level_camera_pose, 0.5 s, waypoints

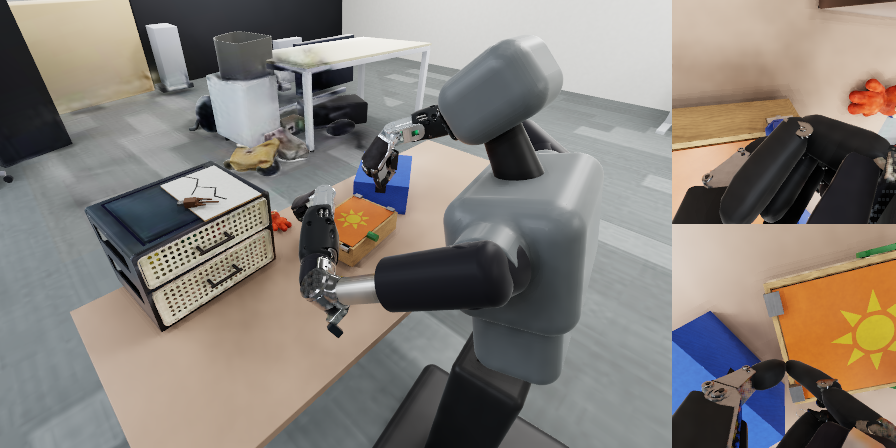R 135 537 921, 0 100 0, -79 0 -61, 0, tips 24 39 154, 9 47 146, -2 34 79, -16 33 80, -26 24 71. L -61 587 802, -9 96 27, -77 -24 59, 13, tips -24 31 158, -10 53 146, 2 34 81, 17 33 81, 27 23 72. Camera 679, 0 59 81, 100 0 0
R534634480500600500421500439000t500500500i500500500m500500500r500500500l500500500 L485647451491596527423476559013t500500500i500500500m500500500r500500500l500500500

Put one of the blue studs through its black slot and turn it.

Ri500499500 L485647451491596527423476559032t500495502i500505501
